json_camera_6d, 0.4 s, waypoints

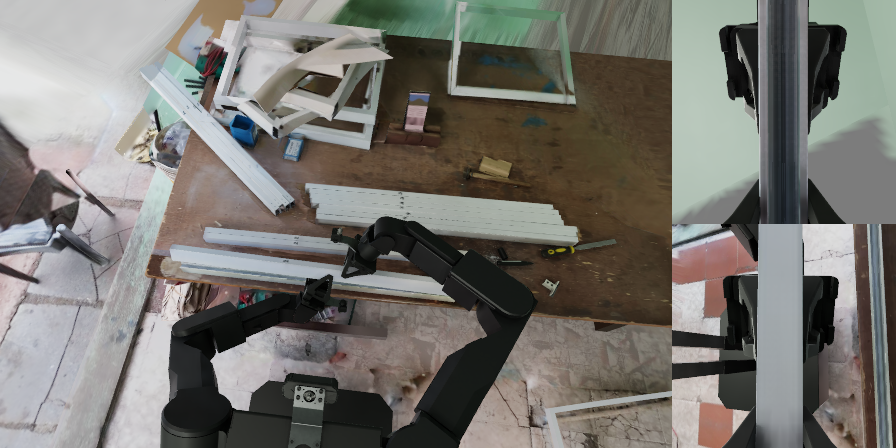R 26 126 1077, -56 61 56, 10 -62 78, 19. L -17 136 1091, 48 -66 -58, 9 -62 78, 19. Camera 1297, 2 -44 -90
{"right": {"position": [0.026, 0.126, 1.077], "rotation": [-0.824, -0.491, -0.282, 0.101, -0.617, 0.780], "gripper": 0.019}, "left": {"position": [-0.017, 0.136, 1.091], "rotation": [0.874, 0.427, 0.231, 0.095, -0.616, 0.782], "gripper": 0.019}}

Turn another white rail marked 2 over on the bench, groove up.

{"right": {"position": [0.026, 0.125, 1.077], "rotation": [-0.824, -0.490, -0.286, 0.098, -0.619, 0.779], "gripper": 0.049}, "left": {"position": [-0.018, 0.135, 1.091], "rotation": [0.875, 0.430, 0.223, 0.101, -0.612, 0.784], "gripper": 0.000}}
